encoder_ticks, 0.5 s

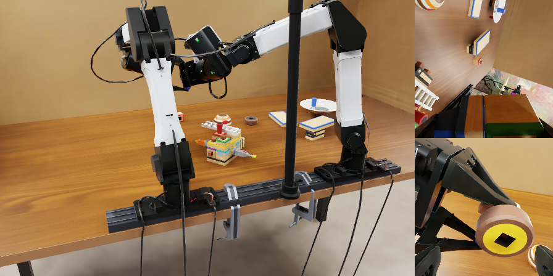R joints 68 100 77 -12 58 24, 300 114 256, 94 8 -32, 12 -99 9, 71. L joints 4 115 98 -85 66 0, 361 115 224, -3 -92 -39, 20 -39 90, 63. Camera -722 420 517, 87 -30 -40, -33 -95 -1
2817,3191,2929,1906,2708,2323,71,2097,3357,3169,1085,2800,2043,63

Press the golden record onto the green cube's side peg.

2839,3148,2871,1954,2763,2296,72,2096,3350,3163,1098,2805,2032,23
